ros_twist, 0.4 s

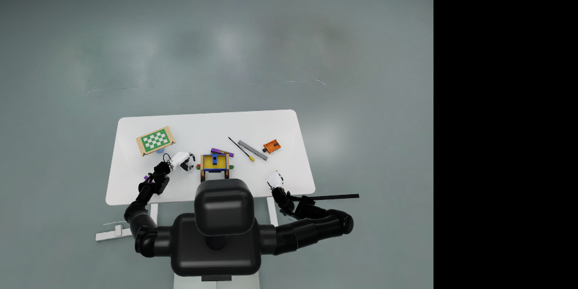R 318 -325 23, -1 0 -100, 94 33 -1, 33, tips -45 119 185, -47 173 203, -49 123 148, -68 130 138, -88 137 128. L 466 131 17, -10 -78 -62, 96 -23 13, 26, tips 36 113 189, 39 176 200, 43 125 148, 65 130 140, 85 134 133. Camera -90 -7 1309, 47 0 -88, -1 -100 0

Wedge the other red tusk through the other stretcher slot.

right_twist: {linear: {x: 0.001, y: 0.000, z: -0.022}, angular: {x: 0.00, y: -0.02, z: -0.02}}
right_gripper: {position: 0.031}
right_thumb: {thumb_x: 0.000, thumb_y: 0.000, thumb_z: 0.000}
right_index: {index_x: 0.000, index_y: 0.000, index_z: 0.000}
right_middle: {middle_x: 0.000, middle_y: 0.000, middle_z: 0.000}
right_ring: {ring_x: 0.000, ring_y: 0.000, ring_z: 0.000}
right_little: {little_x: 0.000, little_y: 0.000, little_z: 0.000}
left_twist: {linear: {x: 0.000, y: 0.000, z: 0.000}, angular: {x: 0.00, y: 0.00, z: 0.00}}
left_gripper: {position: 0.033}
left_thumb: {thumb_x: 0.000, thumb_y: 0.000, thumb_z: 0.000}
left_index: {index_x: 0.000, index_y: 0.000, index_z: 0.000}
left_middle: {middle_x: 0.000, middle_y: 0.000, middle_z: 0.000}
left_ring: {ring_x: 0.000, ring_y: 0.000, ring_z: 0.000}
left_little: {little_x: 0.000, little_y: 0.000, little_z: 0.000}
